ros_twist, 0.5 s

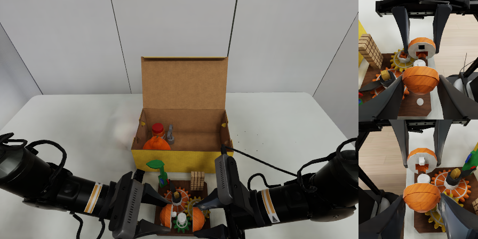R 163 -54 65, 5 85 -53, 100 -6 -1, 45. L 169 22 71, -5 -87 -50, -100 5 1, 45. Camera 15 -16 491, 73 1 -68, -1 -100 -2

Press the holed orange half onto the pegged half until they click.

right_twist: {linear: {x: 0.004, y: 0.012, z: 0.001}, angular: {x: 0.00, y: 0.00, z: 0.00}}
right_gripper: {position: 0.000}
left_twist: {linear: {x: 0.001, y: -0.014, z: -0.005}, angular: {x: 0.01, y: 0.01, z: 0.00}}
left_gripper: {position: 0.000}
